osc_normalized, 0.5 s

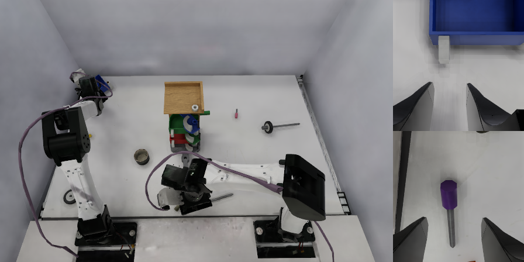R 102 -20 64, -2 8 -100, 96 27 0, 45. L 575 447 51, 75 43 -50, 58 -79 19, 28. Camera -109 9 852, 53 -2 -85, -2 -100 1

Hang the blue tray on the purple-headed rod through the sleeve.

[-0.001, -0.002, -0.002, 0.007, -0.004, 0.000, 0.03, 0.038, 0.022, -0.015, 0.012, -0.025, -0.006, 0.40]
